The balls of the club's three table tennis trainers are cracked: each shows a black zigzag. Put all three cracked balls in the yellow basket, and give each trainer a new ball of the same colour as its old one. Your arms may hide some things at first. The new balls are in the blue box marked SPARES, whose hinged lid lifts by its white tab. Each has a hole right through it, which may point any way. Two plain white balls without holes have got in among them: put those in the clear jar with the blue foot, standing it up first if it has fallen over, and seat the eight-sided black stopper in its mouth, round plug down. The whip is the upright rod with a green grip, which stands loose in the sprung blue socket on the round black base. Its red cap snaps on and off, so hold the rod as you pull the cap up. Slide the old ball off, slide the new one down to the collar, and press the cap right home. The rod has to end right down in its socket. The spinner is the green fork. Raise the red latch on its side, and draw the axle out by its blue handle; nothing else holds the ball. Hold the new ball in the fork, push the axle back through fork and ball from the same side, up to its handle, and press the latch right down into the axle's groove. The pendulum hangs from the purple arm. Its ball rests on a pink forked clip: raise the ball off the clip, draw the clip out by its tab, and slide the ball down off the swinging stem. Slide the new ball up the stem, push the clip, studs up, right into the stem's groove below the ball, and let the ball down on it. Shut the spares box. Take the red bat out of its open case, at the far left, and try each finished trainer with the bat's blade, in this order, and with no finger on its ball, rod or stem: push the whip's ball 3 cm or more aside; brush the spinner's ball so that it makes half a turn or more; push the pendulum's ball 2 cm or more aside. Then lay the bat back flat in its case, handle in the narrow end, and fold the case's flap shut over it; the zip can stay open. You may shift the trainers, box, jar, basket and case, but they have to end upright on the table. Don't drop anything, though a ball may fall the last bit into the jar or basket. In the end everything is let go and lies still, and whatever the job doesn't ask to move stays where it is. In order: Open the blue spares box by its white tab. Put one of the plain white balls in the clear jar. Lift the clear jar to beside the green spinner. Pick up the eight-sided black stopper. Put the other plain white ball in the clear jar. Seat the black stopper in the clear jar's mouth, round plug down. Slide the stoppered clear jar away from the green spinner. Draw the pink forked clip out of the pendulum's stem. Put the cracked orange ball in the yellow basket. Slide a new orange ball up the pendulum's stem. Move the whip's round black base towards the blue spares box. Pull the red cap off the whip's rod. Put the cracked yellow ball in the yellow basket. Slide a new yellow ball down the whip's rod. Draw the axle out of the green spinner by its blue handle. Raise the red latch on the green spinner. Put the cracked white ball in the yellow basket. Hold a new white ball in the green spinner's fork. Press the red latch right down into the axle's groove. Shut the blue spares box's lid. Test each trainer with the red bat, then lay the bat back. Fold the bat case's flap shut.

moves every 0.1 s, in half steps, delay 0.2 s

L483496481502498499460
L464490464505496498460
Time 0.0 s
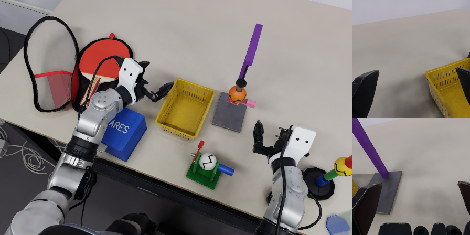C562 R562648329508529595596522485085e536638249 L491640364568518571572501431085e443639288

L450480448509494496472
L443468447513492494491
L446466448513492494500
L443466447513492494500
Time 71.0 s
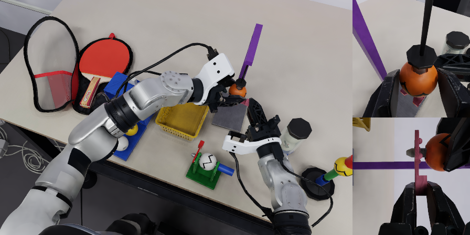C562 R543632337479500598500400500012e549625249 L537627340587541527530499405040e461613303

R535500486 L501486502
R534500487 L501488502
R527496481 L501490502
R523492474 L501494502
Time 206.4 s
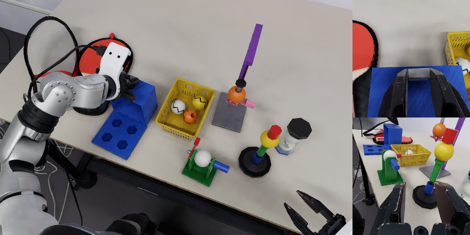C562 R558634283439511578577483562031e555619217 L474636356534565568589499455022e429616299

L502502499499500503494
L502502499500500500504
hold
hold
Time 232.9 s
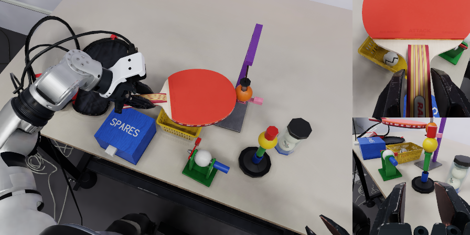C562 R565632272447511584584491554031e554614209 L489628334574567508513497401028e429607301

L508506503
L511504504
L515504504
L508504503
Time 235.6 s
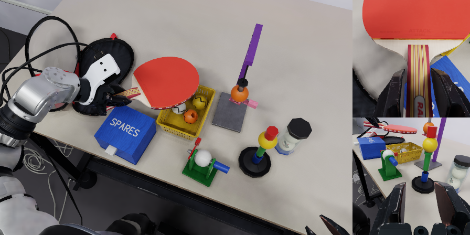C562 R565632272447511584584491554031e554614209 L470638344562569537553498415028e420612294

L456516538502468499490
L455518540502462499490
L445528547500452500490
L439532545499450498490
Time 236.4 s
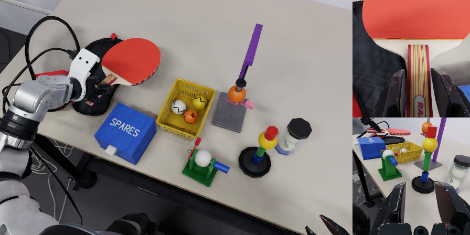C562 R565632272447511584584491554031e554614209 L453647360537569562587498450028e423619294

L437530546503454501490
L441530544503458503490
L458520528503472503490
L468528517502484504490
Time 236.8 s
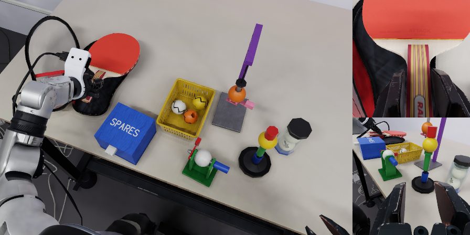C562 R565632272447511584584491554031e554614209 L444653367519569569597498475028e426622295

L479530512503492501490
L482538508501494502490
L487534506
L490528502
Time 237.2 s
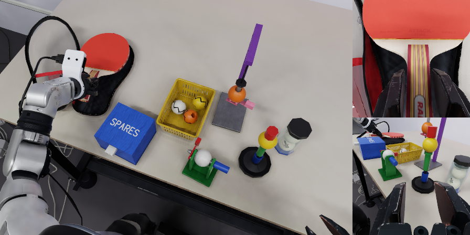C562 R565632272447511584584491554031e554614209 L440659370513569571599498484028e429623296

L492524501
L493522499
L493518499
L493514499
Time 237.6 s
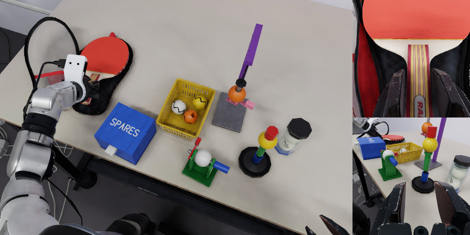C562 R565632272447511584584491554031e554614209 L440663370513569571599498484028e430625295

L493516499
L495518498
L494516496500502504517
L494514496498502505517
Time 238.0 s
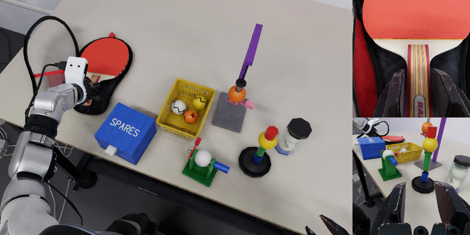C562 R565632272447511584584491554031e554614209 L439664371513568572599498485028e430625295

L495512494498502505515
L495510494
L498508495
L498506495
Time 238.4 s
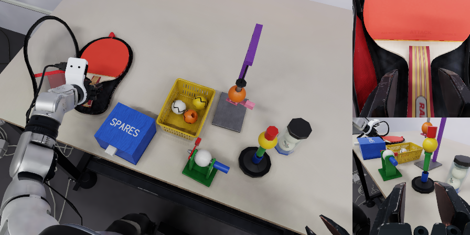C562 R565632272447511584584491554031e554614209 L439665371513568572599498484044e430626295

L498506495
L497504497
hold
hold
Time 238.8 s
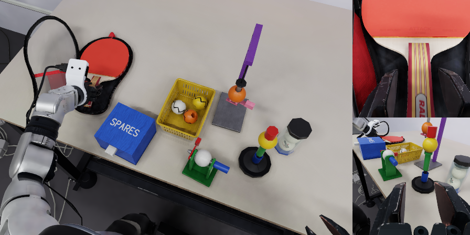C562 R565632272447511584584491554031e554614209 L439666370512568572599499483044e430626295

hold
hold
hold
hold
hold
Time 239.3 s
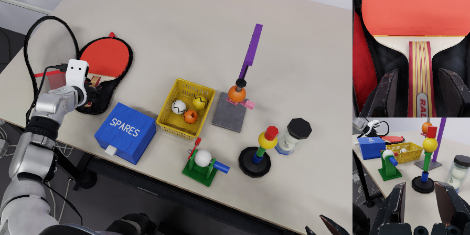C562 R565632272447511584584491554031e554614209 L439666370512569572599500484044e429626295

hold
L499472492
L498446481501498497500
L497430469502494490506
L499432463504490480506
L493448461507482473500
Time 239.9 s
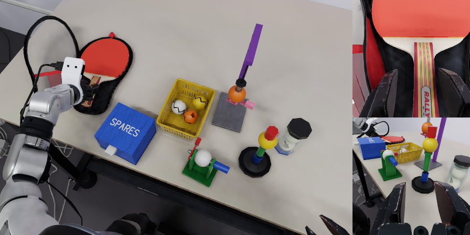C562 R565632272447511584584491554031e554614209 L437660367511569572599500485046e426626292

L488462464511476466500
L483470464513472461500
L480472465515470460500
L478472466515470460500
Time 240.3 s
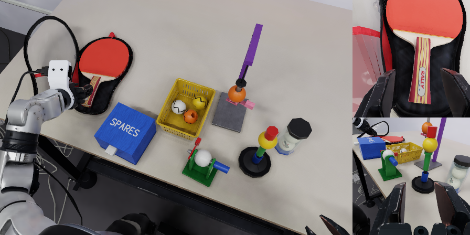C562 R565632272447511584584491554031e554614209 L434655360512565575599485498049e422631286

L475472465513470461500
L474474463513470461500
L474476463514470463500
L474478461514468463500
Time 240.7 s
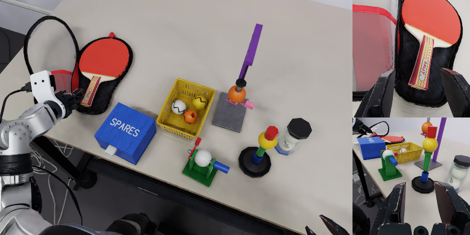C562 R565632272447511584584491554031e554614209 L431652354511557581592463514049e423638278

L472478462512468464500
L471482460512470464500
L469486461512470464500
L469500466512470464500
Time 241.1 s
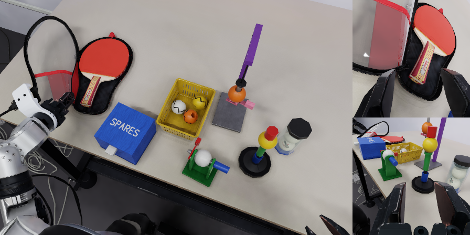C562 R565632272447511584584491554031e554614209 L427650348506550587578443527049e426644271

L468510473510470465500
L467522476511470466500
L466526478511470466500e540520473
L466530478509470467500e540518477
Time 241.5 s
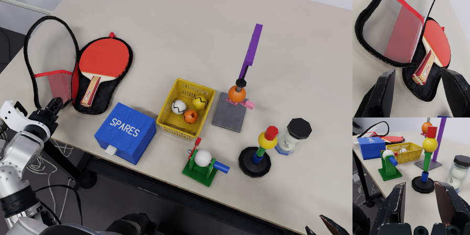C562 R565632272447511584584491554031e554614209 L422651343501543590558426535049e432648265

L462532480507470468500
L470538492505476473500
L478540505504482480500
L489536525502490490500
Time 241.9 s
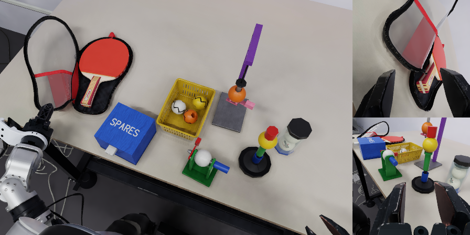C562 R565632272447511584584491554031e554614209 L416656341492538592536415538049e437650263

L497532532498496496500
L501524526
L504516523
L505510522
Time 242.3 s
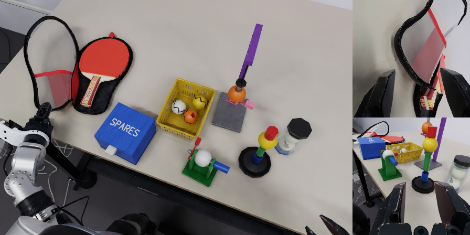C562 R565632272447511584584491554031e554614209 L414660347489537592529412539049e439650266

L504506524
L506508519
L506508513
L507506510
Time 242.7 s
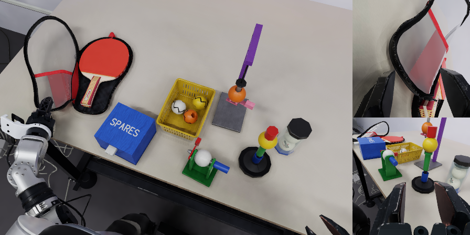C562 R565632272447511584584491554031e554614209 L413660351489538592529413539050e438649269

L508504512
L508504514
L507504516
L508502512
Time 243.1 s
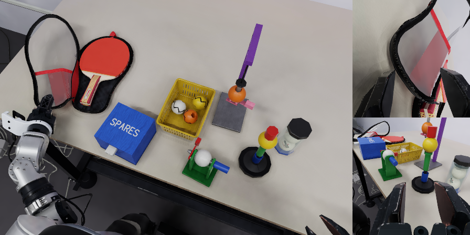C562 R565632272447511584584491554031e554614209 L413661353489538592529413540050e438648272

L509502505
L509502500
L509502500
L509502500
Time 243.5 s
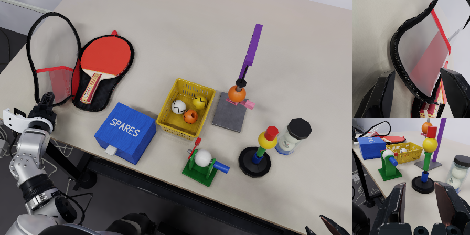C562 R565632272447511584584491554031e554614209 L413661354489538592529413540050e438647273

L509502500
L506502499
L504500498
hold
hold
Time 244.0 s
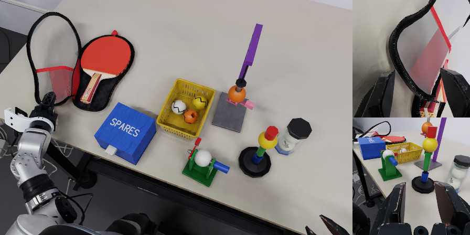C562 R565632272447511584584491554031e554614209 L414661355490538592530413540050e438648273

hold
hold
hold
hold
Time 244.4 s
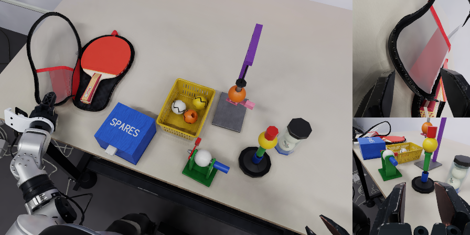C562 R565632272447511584584491554031e554614209 L414661354490538592530413539050e437648273

L500496500499504507477
L500490500499508516477
L503480501496514530486
L501472502498516538500
L503470503498518543500
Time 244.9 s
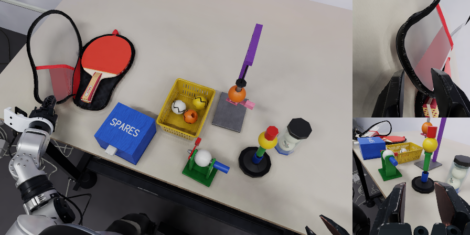C562 R565632272447511584584491554031e554614209 L414660354490539592538416540028e436647272

L507474501496516544500
L512474501496516544500
L514476502496518544500
L514478502497518546500
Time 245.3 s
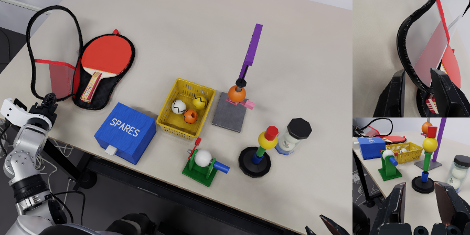C562 R565632272447511584584491554031e554614209 L415656354490539592561430536028e432646271

L516478501497518546500
L518480501498518543500
L517482503498518543500
L516486501498518543500
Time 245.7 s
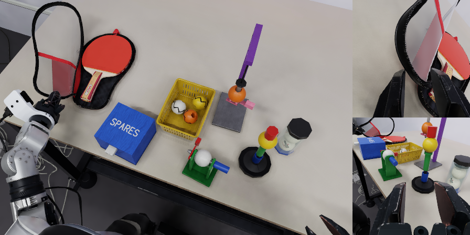C562 R565632272447511584584491554031e554614209 L419653354491539592581449529028e429645270

L516486501498520543500
L516488501498520543500
L516488501498520543500
L516492501498518543500
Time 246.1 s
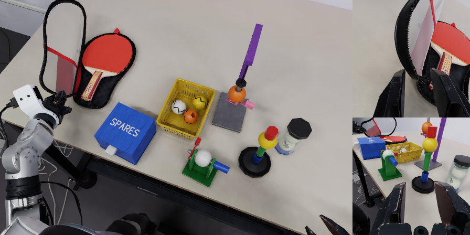C562 R565632272447511584584491554031e554614209 L423651354493539592594472519028e425643270

L515492500499518542500
L513494500499518542500
L512494501499518542500
L512494503501520541500
